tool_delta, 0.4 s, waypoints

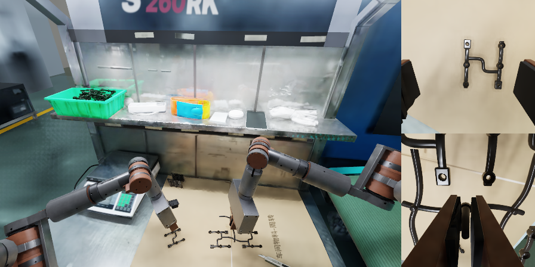R 122 588 431, -13 99 2, 8 3 -100, 6. L -108 628 481, 26 96 10, 47 -4 -88, 68. Base. Camera 714, 0 47 88, 100 -1 0

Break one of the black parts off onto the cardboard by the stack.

R500501500499500500494 L485525518503492506501 B500500500
